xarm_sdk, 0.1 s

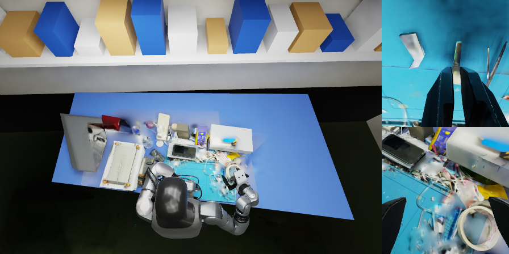R 177 -268 204, 73 37 -57, 41 -91 -5, 82. L 140 -61 22, 14 -2 -99, 12 99 0, 8. Camera 18 -40 1157, 41 -2 -91, -1 -100 2
right.set_servo_cartesian([177.1, -268.3, 204.0, -175.1, -54.9, 20.6])
right.set_gripper_position(850)
left.set_servo_cartesian([139.5, -61.3, 22.2, 179.9, 8.3, 173.2])
left.set_gripper_position(83)

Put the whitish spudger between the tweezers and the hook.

right.set_servo_cartesian([177.0, -268.2, 204.0, -175.2, -54.9, 20.6])
left.set_servo_cartesian([139.1, -62.5, 21.3, 179.9, 8.3, 172.3])
left.set_gripper_position(0)
